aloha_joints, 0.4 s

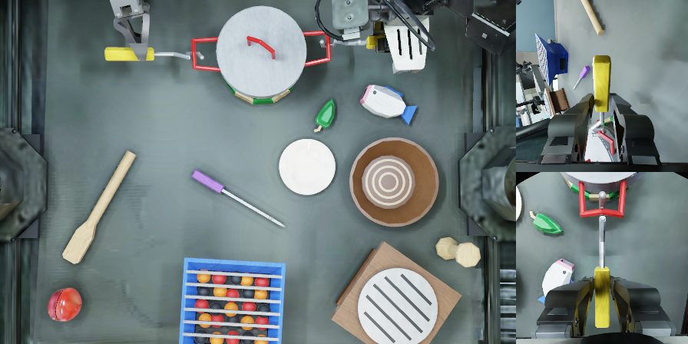R joints -47 0 25 9 58 -53, 233 -204 102, -1 17 -99, 100 6 0, 17. L joints 57 30 -2 -38 101 45, 214 179 104, -79 -19 -59, 56 19 -81, 18. Camera -2 -3 844, 3 -1 -100, 0 -100 1
[0.989, 0.522, -0.042, -0.665, 1.763, 0.786, 0.28, -0.812, -0.004, 0.441, 0.166, 1.016, -0.933, 0.27]

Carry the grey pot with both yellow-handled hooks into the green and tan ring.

[0.981, 0.536, -0.030, -0.671, 1.734, 0.816, 0.00, -0.814, 0.004, 0.509, 0.190, 0.955, -0.955, 0.00]
